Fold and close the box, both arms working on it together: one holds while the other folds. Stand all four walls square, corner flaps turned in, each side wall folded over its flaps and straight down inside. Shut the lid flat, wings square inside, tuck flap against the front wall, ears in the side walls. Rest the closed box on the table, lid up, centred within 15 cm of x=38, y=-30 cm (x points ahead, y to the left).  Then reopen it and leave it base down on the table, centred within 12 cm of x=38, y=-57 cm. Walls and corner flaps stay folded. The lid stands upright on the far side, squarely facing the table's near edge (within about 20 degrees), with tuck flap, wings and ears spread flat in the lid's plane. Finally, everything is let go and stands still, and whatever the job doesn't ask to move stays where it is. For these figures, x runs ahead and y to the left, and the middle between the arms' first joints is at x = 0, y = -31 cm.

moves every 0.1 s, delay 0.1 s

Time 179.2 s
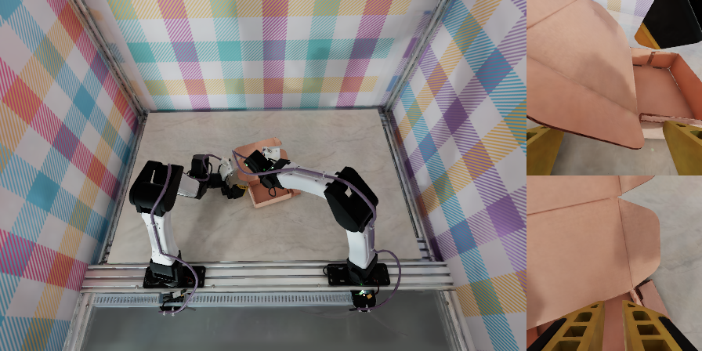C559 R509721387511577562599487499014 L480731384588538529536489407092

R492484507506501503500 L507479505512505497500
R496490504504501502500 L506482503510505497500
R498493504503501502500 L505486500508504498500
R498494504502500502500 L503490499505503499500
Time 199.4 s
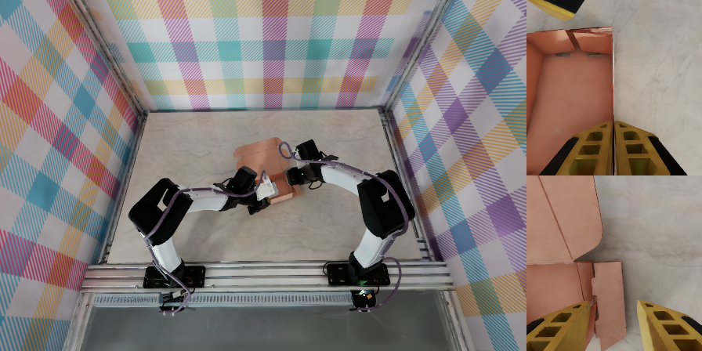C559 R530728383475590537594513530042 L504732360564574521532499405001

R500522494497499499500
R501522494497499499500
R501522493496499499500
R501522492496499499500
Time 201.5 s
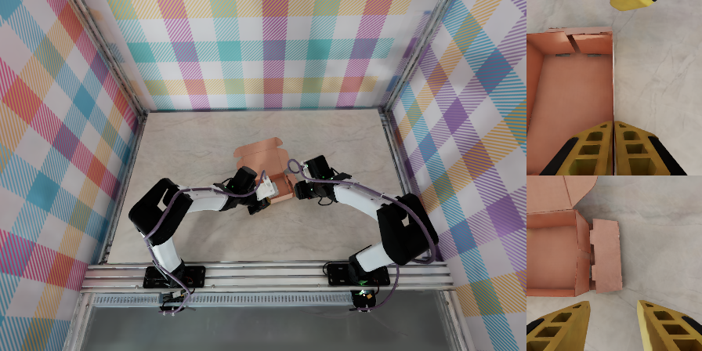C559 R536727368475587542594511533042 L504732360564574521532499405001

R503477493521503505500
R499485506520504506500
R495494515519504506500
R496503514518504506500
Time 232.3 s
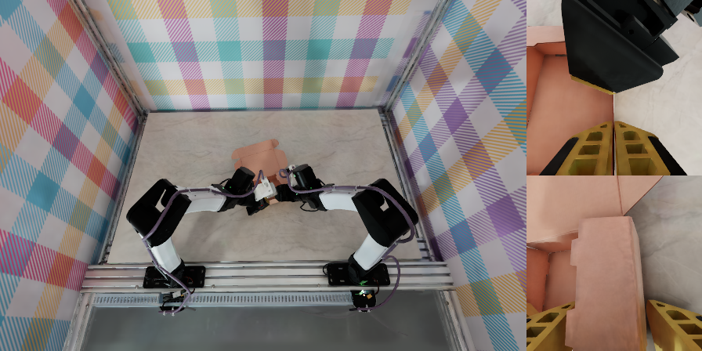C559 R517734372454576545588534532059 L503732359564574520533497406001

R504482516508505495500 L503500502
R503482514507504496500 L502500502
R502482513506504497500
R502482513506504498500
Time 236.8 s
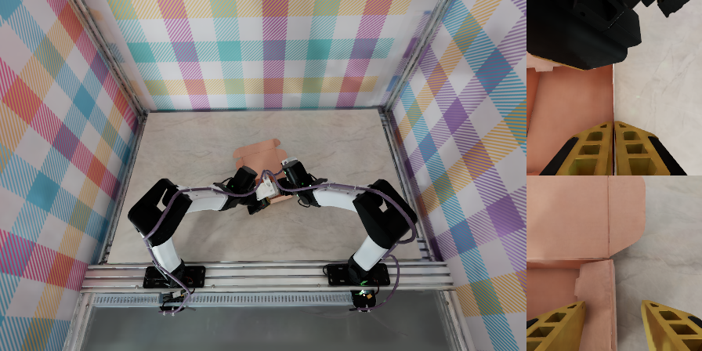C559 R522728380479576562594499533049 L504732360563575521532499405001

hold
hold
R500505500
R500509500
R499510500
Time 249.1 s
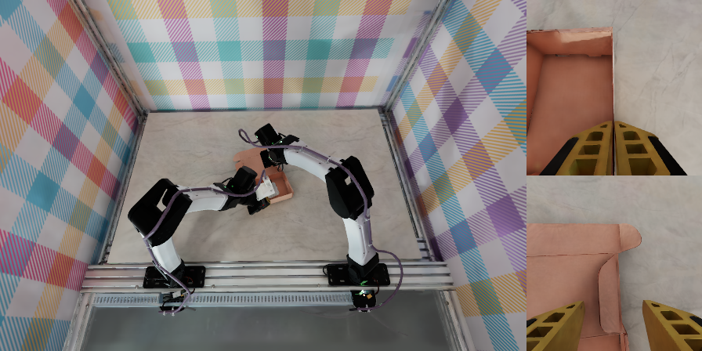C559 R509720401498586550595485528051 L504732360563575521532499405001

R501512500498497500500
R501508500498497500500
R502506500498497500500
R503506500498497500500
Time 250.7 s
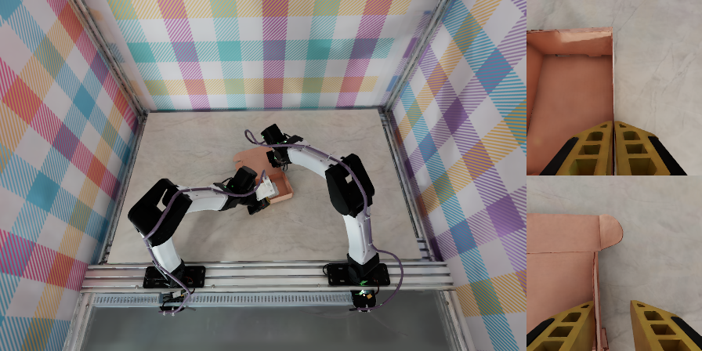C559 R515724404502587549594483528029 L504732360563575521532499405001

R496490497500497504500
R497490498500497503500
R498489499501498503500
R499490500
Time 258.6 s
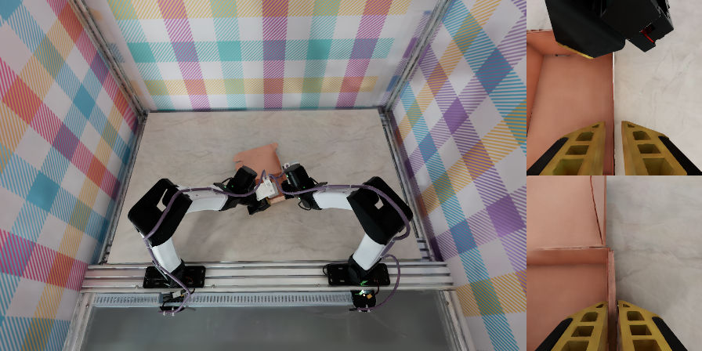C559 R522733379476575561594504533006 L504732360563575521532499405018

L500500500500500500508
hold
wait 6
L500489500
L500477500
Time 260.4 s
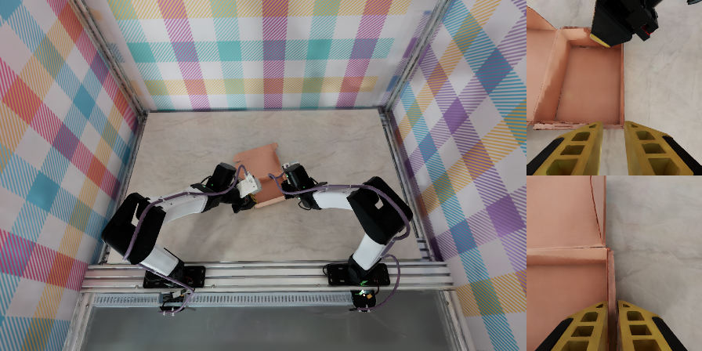C559 R522733380476575561594504533006 L488723359569569523536495407017

R499500499500508500496 L491484524508512487500
R501502498500510498496 L493489526507514488500
R504504498499512497496 L493487529508516487500
R506503498500511497496 L493487528507513488500
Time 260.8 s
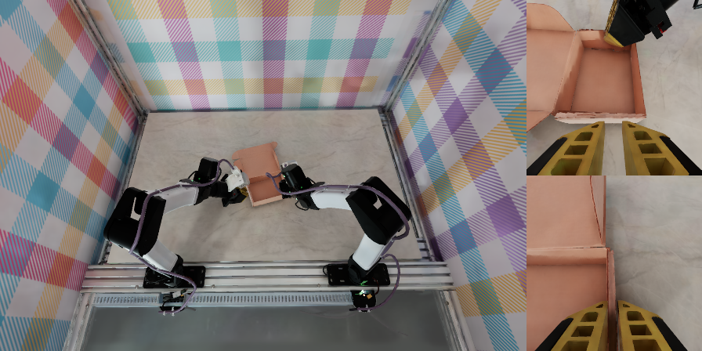C559 R519732379478575562596506528006 L482723368577561519528495404015

R507503498500512497496 L488490527506513489494
R508504498500513497496 L488492523504515489494
R507503498500512497496 L489494518502513490500
R506503498500512497496 L485495520501513490500
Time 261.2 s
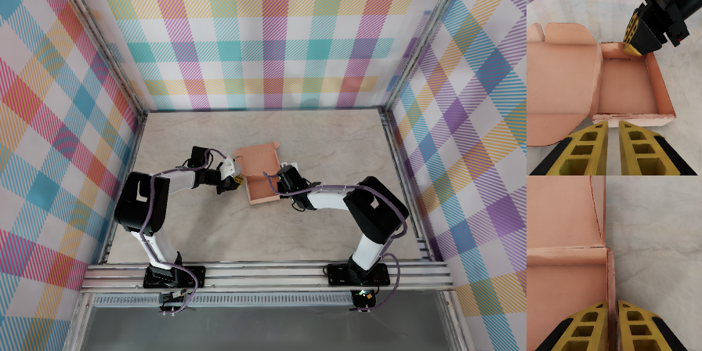C559 R519732379482575563598506521006 L478722378583554517521498402009

R507502498500513497496 L485496518500514489500
R507503498500512497496 L488496515500512490500
R508503497500513497496 L484498515499512489491
R509504497500513496496 L484497512498512489491
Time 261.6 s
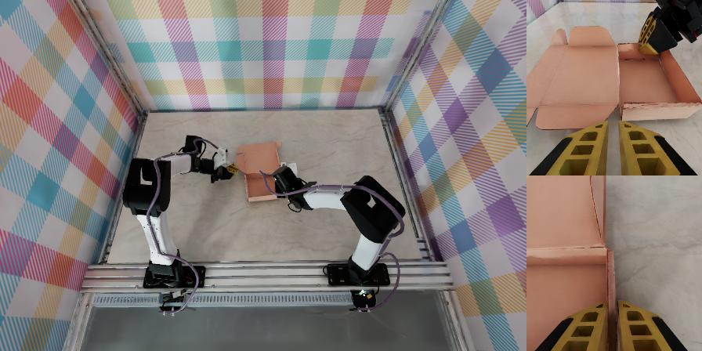C559 R518732379487575564599507513006 L473723388587547511512501401005

R509503497500512496496 L486497513498511490500
R509503498501509496496 L492501508497507490500
R510503498501507496496 L501502502495505490500
R510503498501505495496 L505504503494504490500
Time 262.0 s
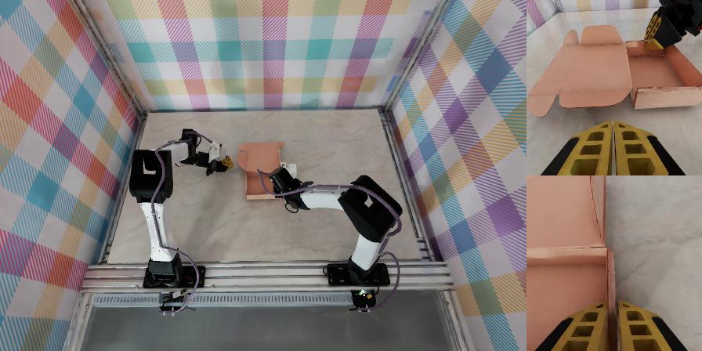C559 R518732379491575565600507506006 L469724396591542505504503400000

R509503498500504495496 L504501502495503491500
R509503498500504495496 L504499503496502492500
R507503498500503496496 L504498502496501492500
R505501499501502498496 L504499504496501493500
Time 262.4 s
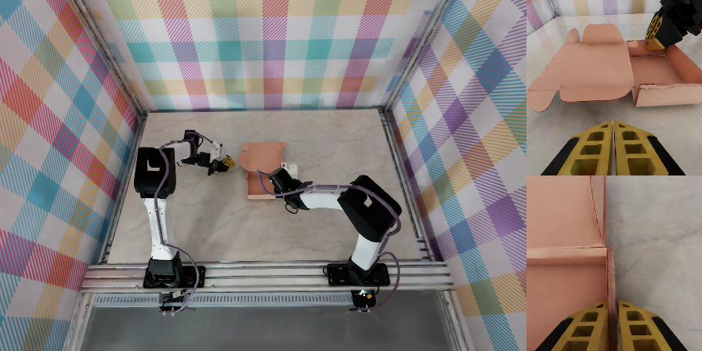C559 R519733378495576565600504503006 L470727398593538503502502400000

R503500500 L504500505496501493500
L504500507497501493500
L504499507497501493500
L504499506497500493500
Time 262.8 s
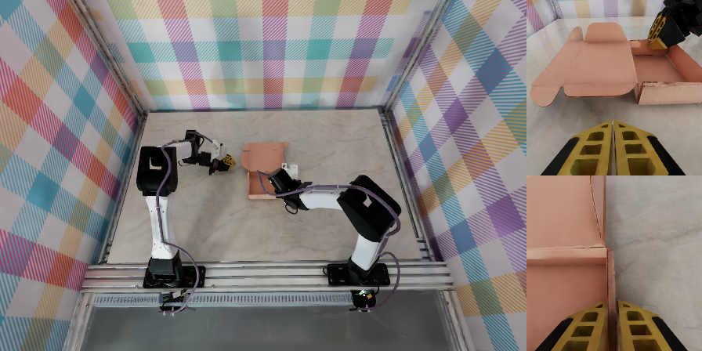C559 R520733378497575566600503501006 L470729400594535502501501400000

L503497504497500494500
L503496501497500495500
L502496500497501495500
L502496499496501495500
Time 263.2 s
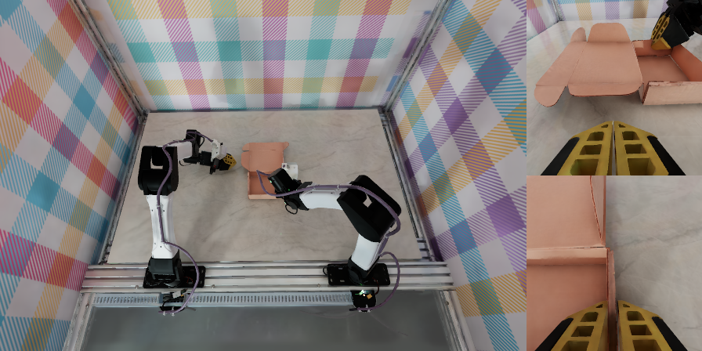C559 R520733378497575566600503501006 L470729401594534502502502400000

L502496499496501496500
L502496498496501496500
L502497497496500497500
L501499496496500497500
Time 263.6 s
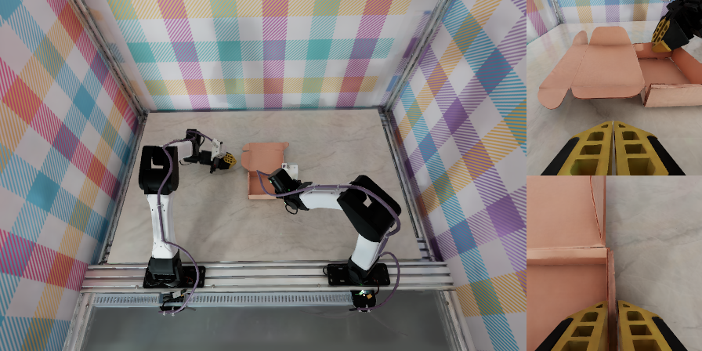C559 R520733378497575566600503501006 L471728402595532502501502400000

L501500497497500498500
L500501497
L500502498
hold
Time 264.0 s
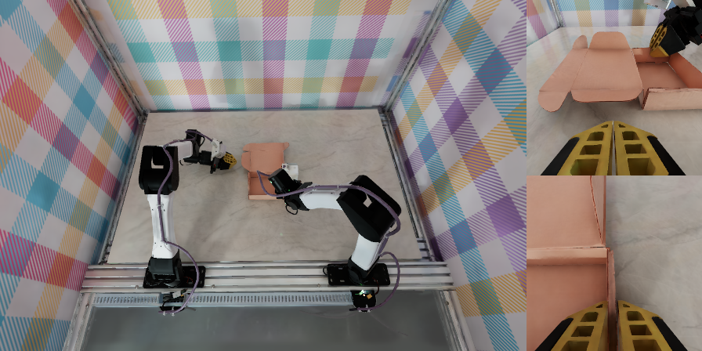C559 R520733378497575566600503501006 L471728401596529501501500400000

hold
hold
L509505501
L518509503
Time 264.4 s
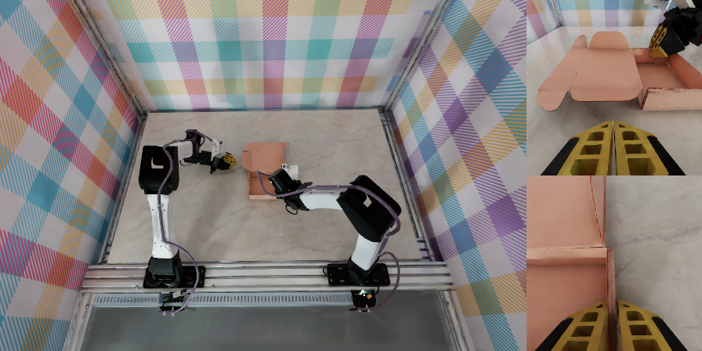C559 R520733378497575566600503501006 L471728401596529501502498400000

L522509503
L526507501
L519500502
L512493505504499502500
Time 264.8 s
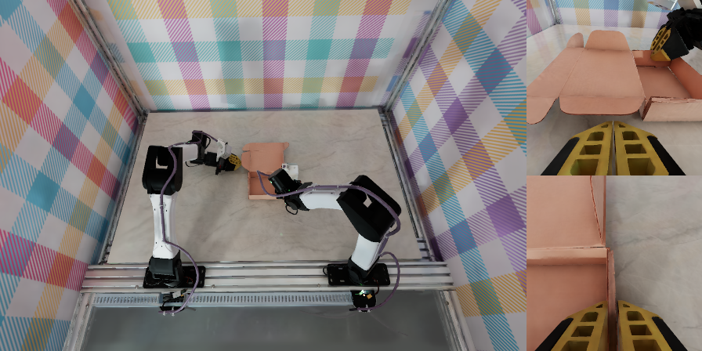C559 R520733378497575566600503501006 L478730400596529499500494400000

L508488507505499502500
L508486506505499502500
L511484505506499502500
L513483505507499502500
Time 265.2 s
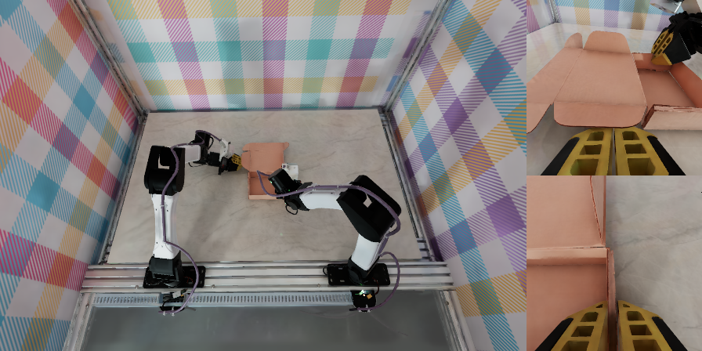C559 R520733378497575566600503501006 L479730400596528499501491400000

L512483506508499502500
L511481506509499502500
L508481507510499502500
L507481507510499502500
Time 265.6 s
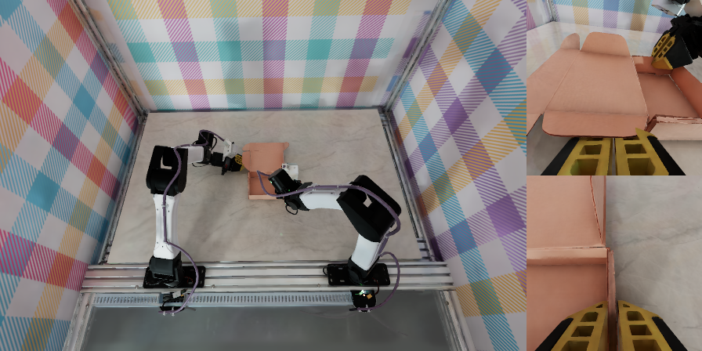C559 R520733378497575566600503501006 L482730400596528497501489401000

L505481507510499502500
L504481507510499503500
L503481507510499503500
L503481507511499502500
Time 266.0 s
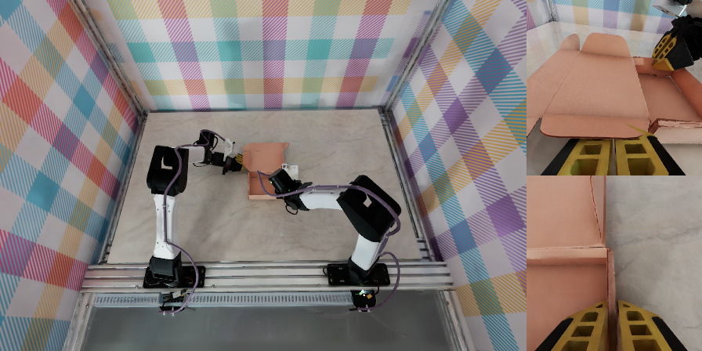C559 R520733378497575566600503502006 L483730400596528498501489401000

L503481506511499502500
L503481506511499502500
L503482506509499502500
L502488505507499501500
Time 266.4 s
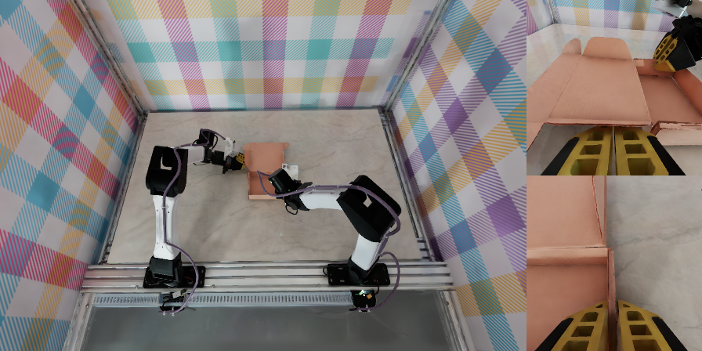C559 R520733378497575566600503502006 L484726401595530500501495400000

L501497502
L499504500
L499505499
L500502500
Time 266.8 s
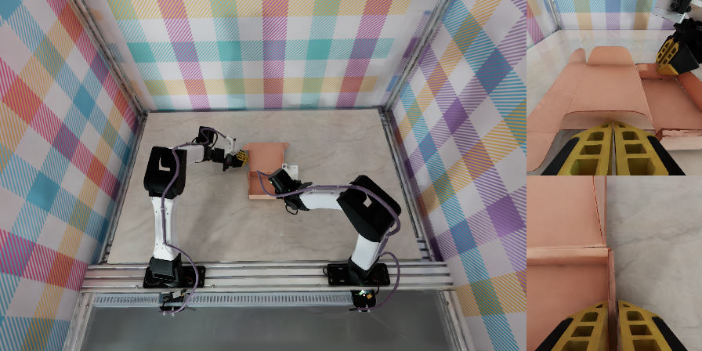C559 R520733378497575566600503502006 L484725402595530502502499400000

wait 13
L501502499
L502502499
L503503499
L504503500
L503503499
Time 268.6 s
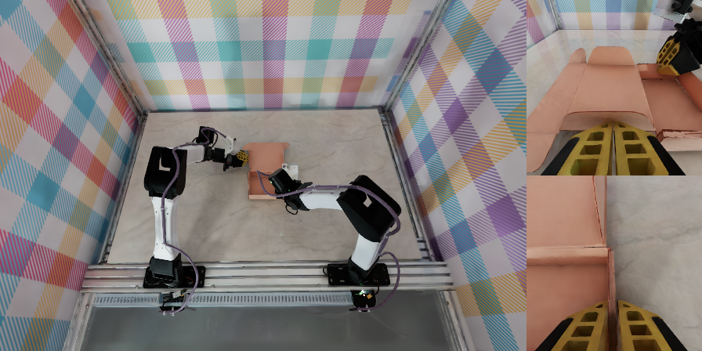C559 R520733378497575566600503502006 L484724402595530502502499400000

L502504499
L493506499
L486507499
L485512502
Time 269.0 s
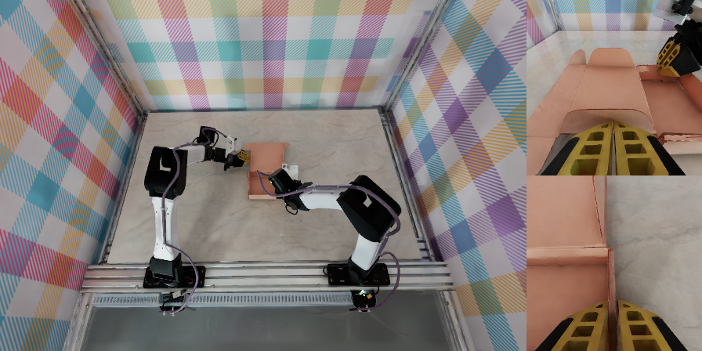C559 R520733378497575566600503502006 L485724402595530502502499400000

L485516505
L486518509
L489516510
L491511509
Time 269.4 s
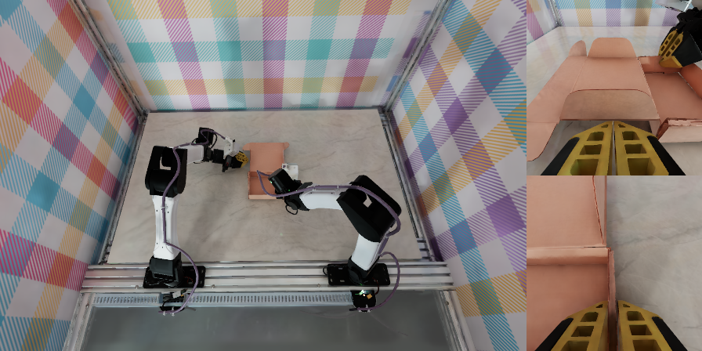C559 R520733378497575566600503502006 L482729403595531501502499400000

L493508508
L494508509
L494509509
L494510509
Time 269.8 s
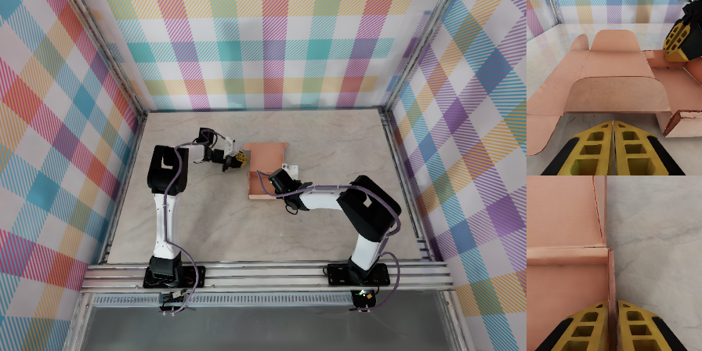C559 R520733378497575566600503502006 L482731405595531501502500400000

L494509508
L494506506
L494504505
L494502504
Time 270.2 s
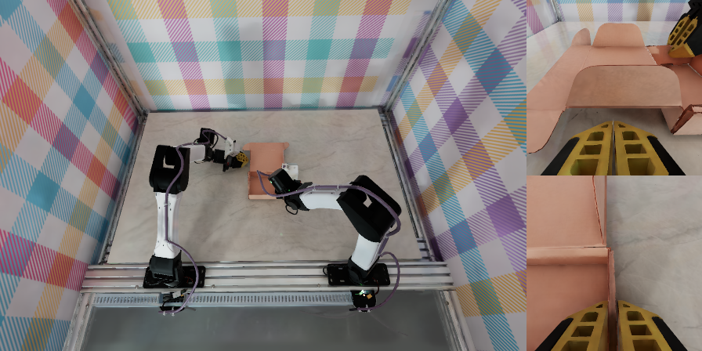C559 R520733378497575566600503502006 L483733406595531501502499400000

L494502504
L494502504
L494502504
L494502503
L496502501
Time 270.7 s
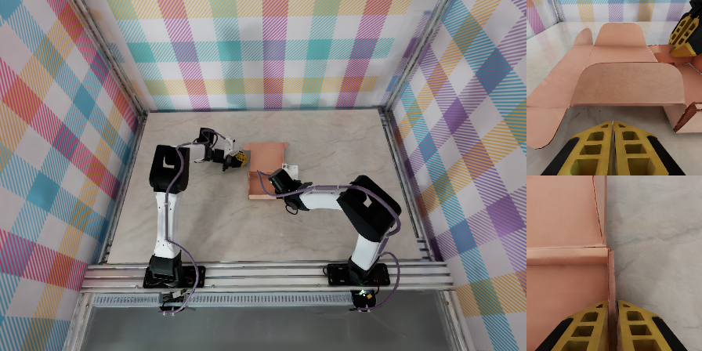C559 R520733378497575566600503502006 L482733407595531502502500400000

hold
hold
hold
hold
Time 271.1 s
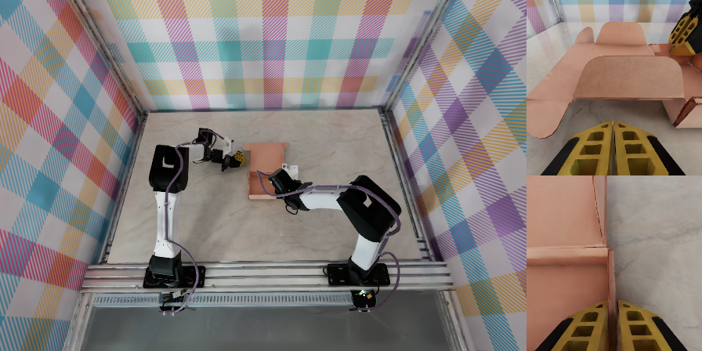C559 R520733378497575566600503502006 L481733407595530501502499400000

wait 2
L507500499
L514500500499501499500
L520501499
L525501499500501498500
L521493499501501496500
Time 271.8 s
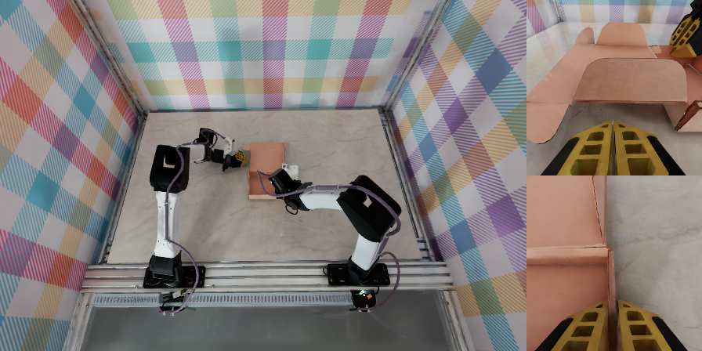C559 R520733378497575566600503502006 L484733407596529501501498400000

L514487498500500494500
L506484495499500492500
L504480492499500491500
L504475492501500491500
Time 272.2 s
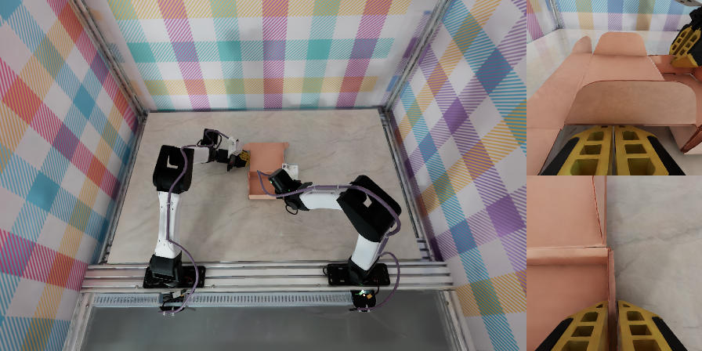C559 R520733378497575566600503502006 L487732406597525500501496400000

L503471493503500491500
L503466495505500492500
L503465498507500494500
L503464499508500494500
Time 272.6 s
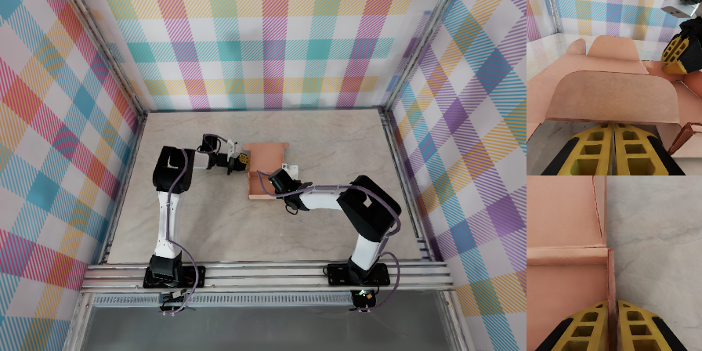C559 R520733378497575566600503502006 L487732403598517499500491400000

L503467497508500494500
L503469494507500494500
L502469493506499494500
L503468496507499495500
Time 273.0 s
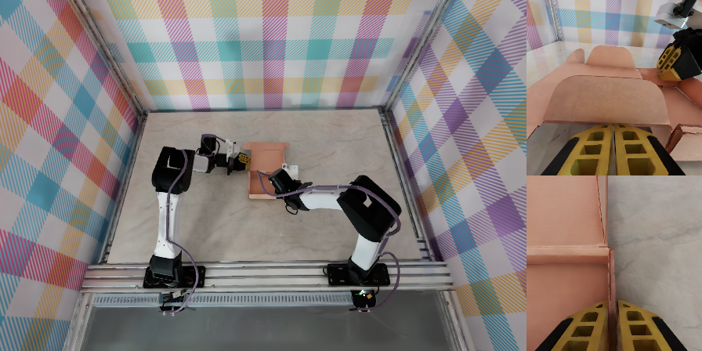C559 R520733378497575566600503502006 L487730402599513499500491400000

L503469498508499497500
L503470501508500498500
R500501500499500499514 L503472500508500498500
R500501500499500499509 L503474500507500498500
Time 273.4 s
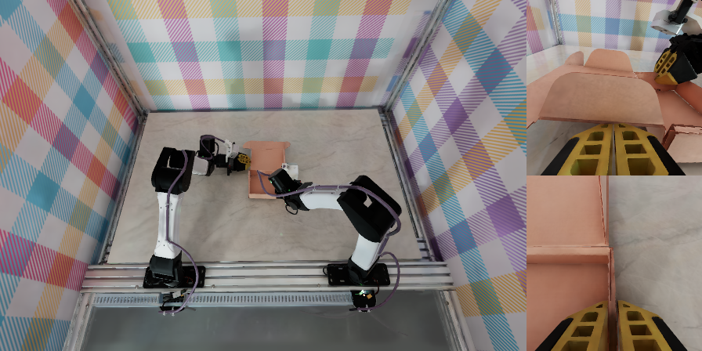C559 R520733378496575566600503502006 L487729401599511499500491400000

R500501500499500499506 L503475500507499499500
L502478500507499499500
L501486501505499500500
L501496501
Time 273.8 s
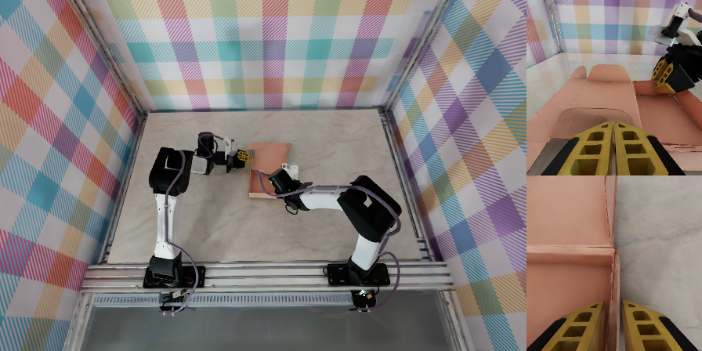C559 R520733378496575566600503502014 L487721402600509500500498400000

L500504500
R499501500500500500513 L500505500
R499501500500500500513 L501505500
R500501500500500500507 L501505501
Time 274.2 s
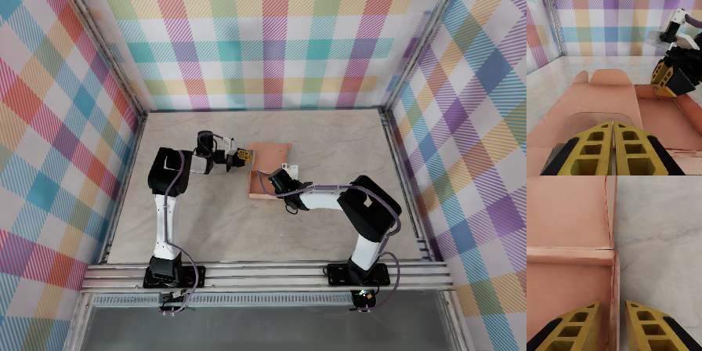C559 R520733378497575566600503502026 L487721402600509500500499400000

L500504501
L501504500
L501504500
L501503500
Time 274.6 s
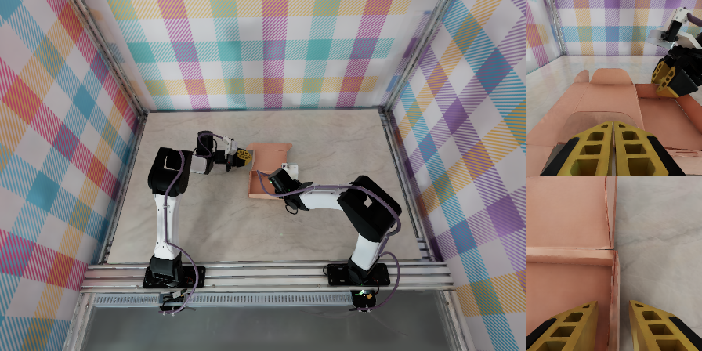C559 R520733378497575566600503502026 L487721402600510501501498400000

L500503499
L500502499
hold
hold
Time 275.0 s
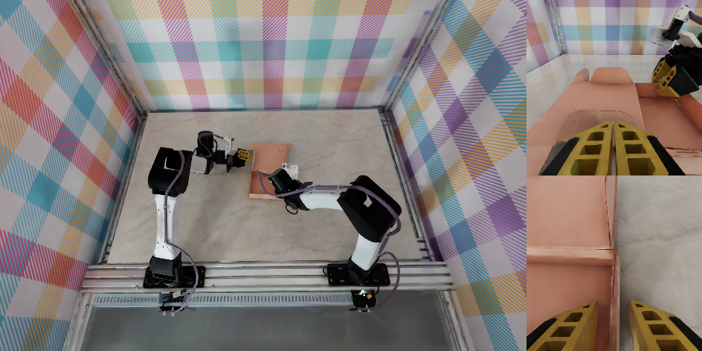C559 R520733378497575566600503502026 L487722402599510501501498400000

R500501500500502500487 L498496502500502506514
R500501500500503500487 L496491505500504512507
R501501500500504500480 L495482509501505518507
R501501499500505499487 L493474508503506520500
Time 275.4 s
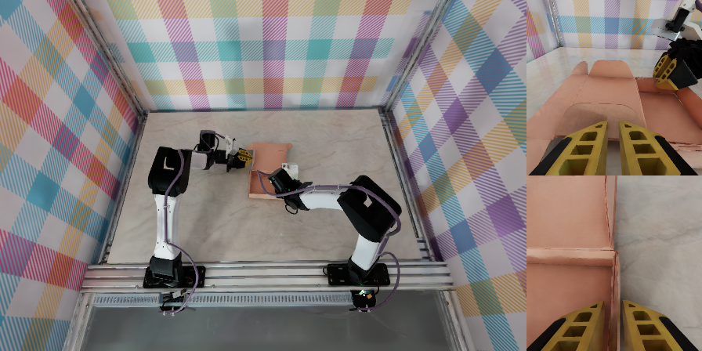C559 R520732379497575566600504501010 L487723403599516499500497400008

R502503498499505499495 L493481499495499520506
R502503499499504498500 L494490493488492518500
R503503500500503498500 L496497489483486516506
R503504500500502497496 L499498493482482513505
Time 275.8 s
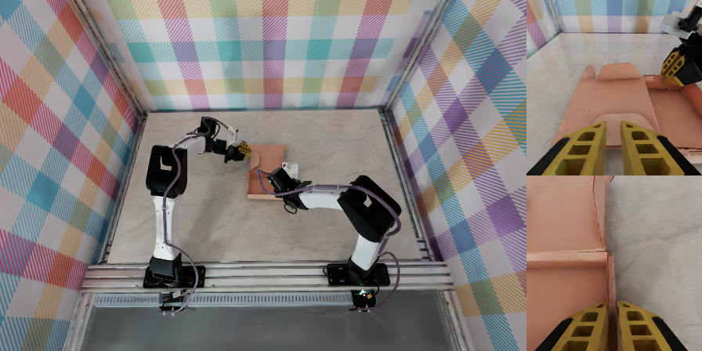C559 R519732378497575566600505499006 L486718405593536501504494400014

R504504499500502497496 L500496500483479512507
R503503499500502498496 L501493507486477511500
R503503499 L500490511488476510506
R502502499 L500488512488476510500
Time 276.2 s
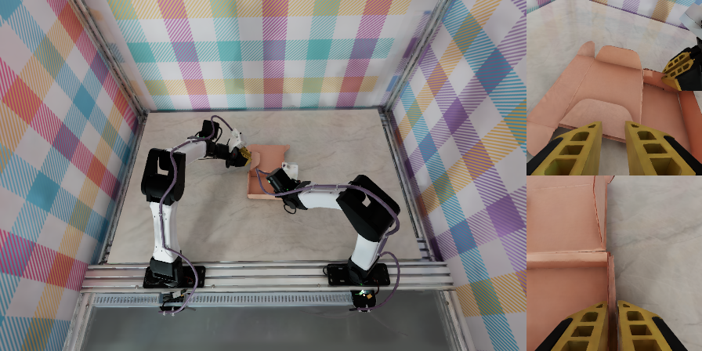C559 R520732379499575566600504497006 L486721402587549508521479405021

R502502499 L500488512488475510506
R501502499 L500489512488475510500
R501502499 L499490509487475510507
R501502499 L498492507487475510505
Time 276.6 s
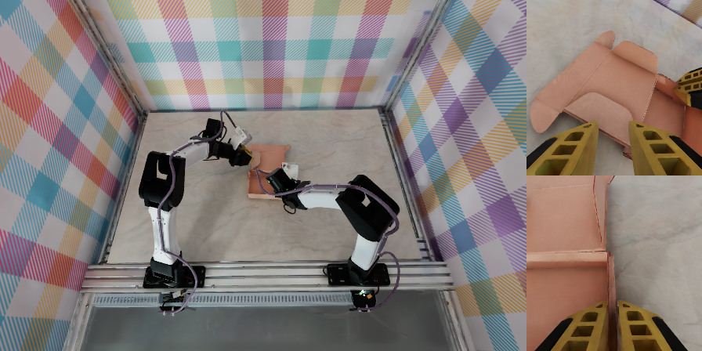C559 R520732379500575566600504496006 L487720403576562520546471416030

R501502499 L497492506486474510506
R501502499 L497489507487474510500
R501502499 L498486509487474510506
R501502499 L498481512489474510505
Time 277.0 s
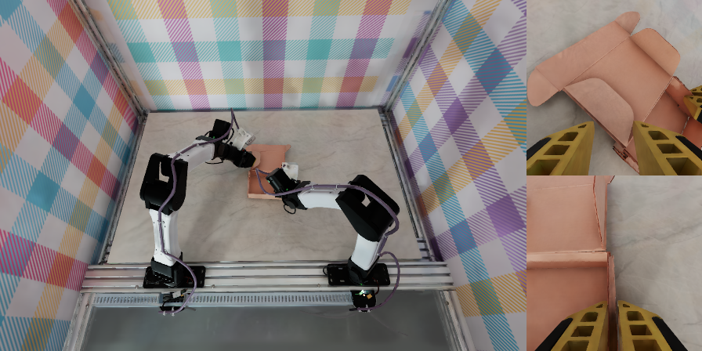C559 R520732379500575566600504496006 L487723401563574522564466431036

R501502499 L498480513489474510507
R501502499 L497485510488474510500
R501502499 L497490508487474511506
R501502499 L496497506485474512500
